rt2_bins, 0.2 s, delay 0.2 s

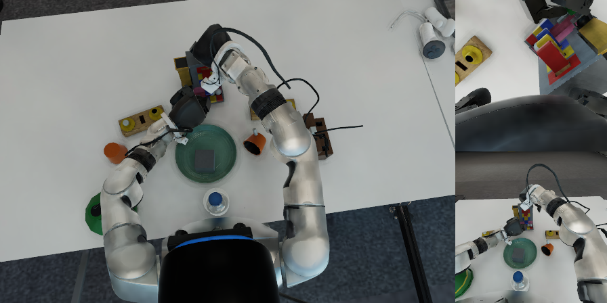R 456 -33 168, 16 -15 -98, 63 77 -2, 84, tips -30 34 121, -30 132 123, -53 48 55. L 433 59 52, 77 7 -63, 10 -100 1, 17, tips 23 69 120, 27 103 117, 58 47 55. Camera 61 -17 725, 29 -3 -96, -10 -100 0

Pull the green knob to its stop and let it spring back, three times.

0 128 128 128 128 128 128 16 128 128 128 128 128 128 128 128 128 124 128 128 128 128 128 255 128 128 128 128 128 128 128 128 128
